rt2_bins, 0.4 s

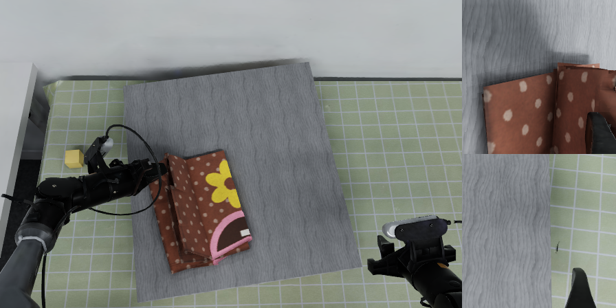R 252 -269 216, 59 11 -80, 19 -98 0, 43. L 384 182 179, 48 -66 -58, 16 -58 80, 12. Camera 91 23 1005, 38 1 -93, 3 -100 0

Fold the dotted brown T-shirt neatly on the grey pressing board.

0 128 128 128 128 128 128 143 127 134 124 111 128 118 255
